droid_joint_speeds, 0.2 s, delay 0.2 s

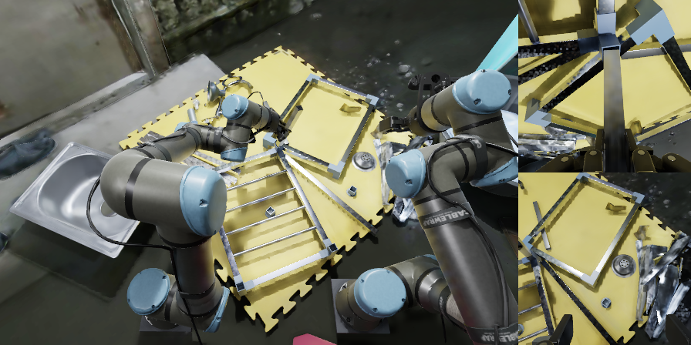R joints -73 -53 -111 -79 83 16, 369 -366 435, 48 0 -88, -1 -100 0, 88. L joints -102 -107 -111 -20 61 -128, 574 -84 199, 36 -54 -76, 91 36 18, 21. Camera -161 -1 1072, 53 2 -85, 1 -100 -1

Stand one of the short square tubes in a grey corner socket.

[0.00, 0.00, 0.00, 0.00, 0.00, 0.00, 0.00, 0.15, -0.04, -0.05, 0.02, -0.29, 0.00, 0.99]
